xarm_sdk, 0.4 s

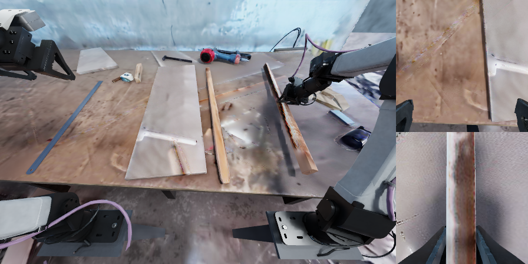R 503 -413 58, 47 14 -87, -16 -96 -25, 23. L 274 354 313, 47 0 -88, 0 -100 0, 90. Camera -14 0 464, 62 1 -78, 1 -100 0
right.set_servo_cartesian([503.5, -412.7, 58.1, -164.2, -25.3, -16.4])
right.set_gripper_position(219)
left.set_servo_cartesian([274.0, 354.2, 312.8, -179.7, -27.8, -0.4])
left.set_gripper_position(850)

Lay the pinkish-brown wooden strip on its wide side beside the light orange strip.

right.set_servo_cartesian([501.8, -284.0, 91.9, -132.1, -22.4, -20.8])
right.set_gripper_position(0)
left.set_servo_cartesian([274.0, 354.2, 312.9, -179.7, -27.8, -0.4])
